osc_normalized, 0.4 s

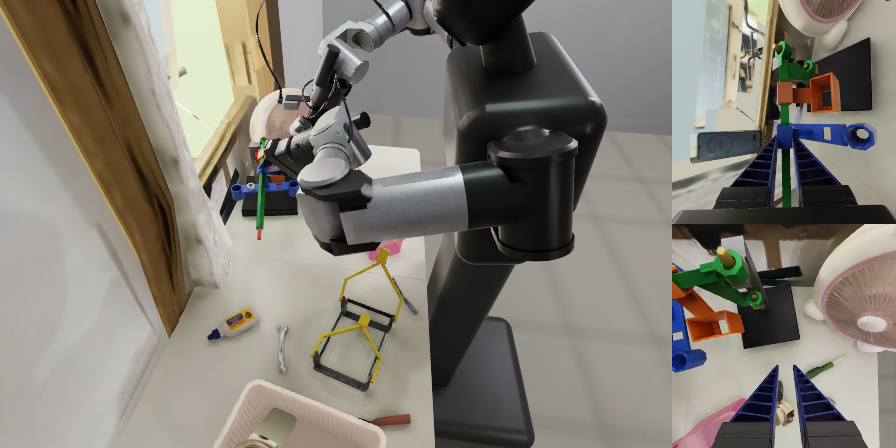R 412 -311 178, 42 0 -91, 2 -100 1, 23. L 484 -129 222, 73 -35 -58, -66 -17 -73, 22. Camera 215 637 828, 8 -70 -71, -99 -12 1

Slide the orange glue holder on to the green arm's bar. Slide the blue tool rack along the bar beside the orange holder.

[-0.009, -0.039, -0.008, 0.006, 0.012, -0.027, 0.54, 0.013, -0.046, 0.001, 0.000, 0.000, 0.000, 1.00]
